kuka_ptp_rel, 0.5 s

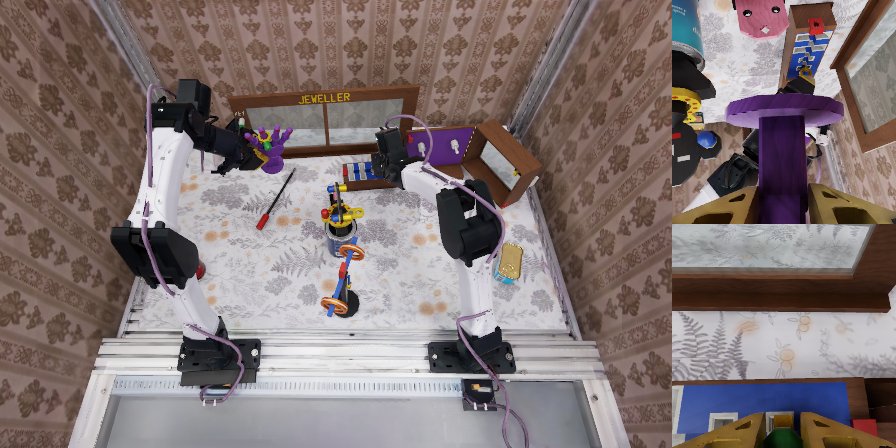R joints 21 124 91 -11 13 11, 548 -124 92, 73 5 -68, 9 -100 1, 14. L joints -5 105 118 -80 41 -108, 391 182 303, 26 -67 -70, 96 20 17, 20. Camera -172 -22 947, 50 4 -86, 2 -100 -4

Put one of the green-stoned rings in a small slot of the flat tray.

R: PTP_REL {A1 0.01, A2 0.39, A3 -0.63, A4 1.08, A5 0.00, A6 0.01}
R: GRIP(0.0)
L: GRIP(0.0)
